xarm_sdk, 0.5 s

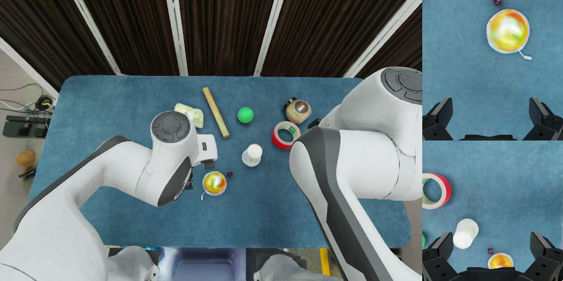R 327 -253 300, 0 -1 -100, -100 2 0, 85. L 314 78 175, 2 2 -100, -98 -22 -2, 85. Camera 141 -8 871, 36 2 -93, 6 -100 0
right.set_servo_cartesian([327.3, -252.5, 300.0, -180.0, -0.4, -91.4])
right.set_gripper_position(849)
left.set_servo_cartesian([313.6, 77.9, 174.5, -178.7, 0.6, -77.2])
left.set_gripper_position(849)

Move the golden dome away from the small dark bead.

left.set_servo_cartesian([307.1, 15.9, 127.1, -180.2, 0.1, -73.1])
